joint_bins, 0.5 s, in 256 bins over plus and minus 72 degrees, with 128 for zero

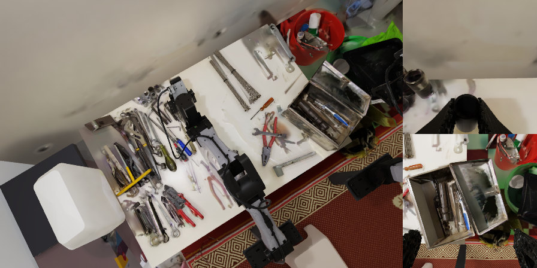R joints -13 78 98 -85 -6 -12, 274 -272 306, 44 1 -90, 0 -100 -1, 94. L joints 1 148 107 16 5 1, 686 225 45, 90 -8 -44, -8 -100 3, 23. Camera 316 335 1032, 16 -10 -98, -53 -85 0

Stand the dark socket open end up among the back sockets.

128 128 128 128 128 128 255 128 128 128 127 127 128 0
